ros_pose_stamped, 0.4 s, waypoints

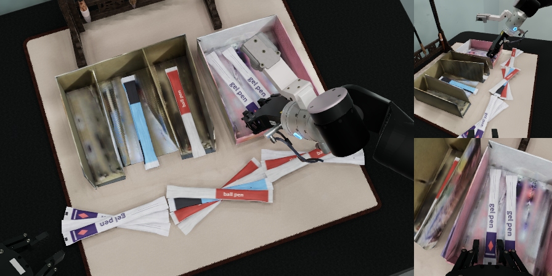R 524 -140 35, 49 23 -84, 40 -92 -2, 28. L 365 228 147, 40 -79 -47, -89 -46 1, 28. Camera 179 49 1000, 31 -9 -95, -28 -96 0
right_pose: {position: {x: 0.5243, y: -0.1397, z: 0.0355}, orientation: {x: -0.939, y: -0.195, z: -0.276, w: 0.067}}
right_gripper: {position: 0.0277}
left_pose: {position: {x: 0.3648, y: 0.2277, z: 0.1471}, orientation: {x: 0.733, y: -0.444, z: 0.438, w: 0.272}}
left_gripper: {position: 0.0279}

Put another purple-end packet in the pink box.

right_pose: {position: {x: 0.4658, y: -0.1068, z: 0.1000}, orientation: {x: -0.888, y: -0.337, z: -0.278, w: 0.142}}
right_gripper: {position: 0.0282}
left_pose: {position: {x: 0.3650, y: 0.2277, z: 0.1473}, orientation: {x: 0.733, y: -0.444, z: 0.438, w: 0.272}}
left_gripper: {position: 0.0284}
